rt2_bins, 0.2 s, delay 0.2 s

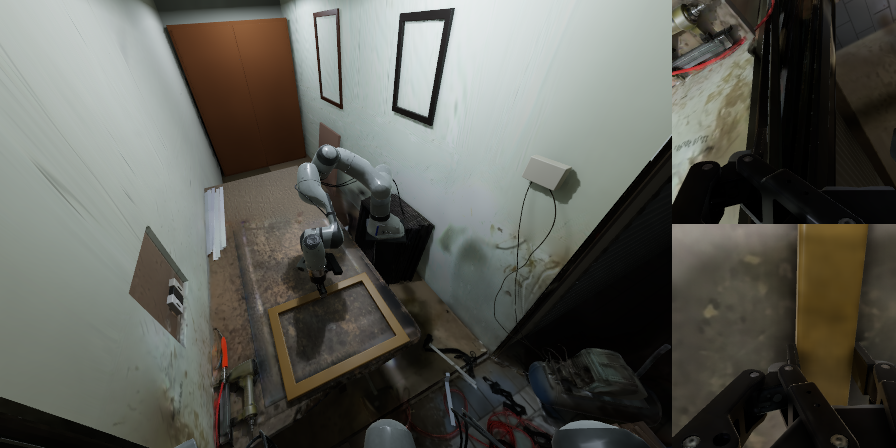R 275 -78 19, -1 0 -100, -50 86 0, 41. L 345 627 389, 46 2 -89, 0 100 3, 87. Camera 60 583 1001, 13 -76 -64, -99 -13 -6

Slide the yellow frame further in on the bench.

0 139 113 128 128 128 128 252 128 128 128 128 128 128 1
